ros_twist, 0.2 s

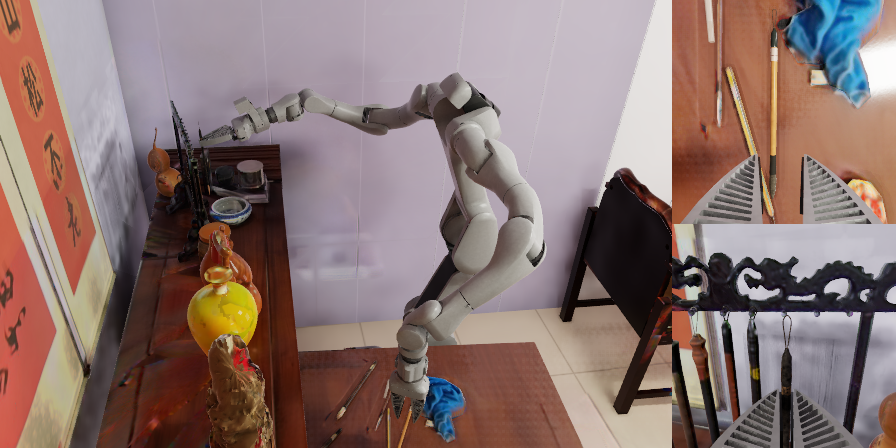R 785 -323 561, 94 21 -26, 22 -98 0, 8. L 214 547 127, -1 -1 -100, -90 43 1, 36. Camera 517 1572 1486, -8 -82 -56, -99 10 0

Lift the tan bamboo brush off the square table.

right_twist: {linear: {x: 0.063, y: 0.026, z: -0.009}, angular: {x: -0.02, y: 0.02, z: -0.03}}
right_gripper: {position: 0.000}
left_twist: {linear: {x: -0.003, y: 0.015, z: -0.129}, angular: {x: 0.02, y: 0.01, z: -0.01}}
left_gripper: {position: 0.036}
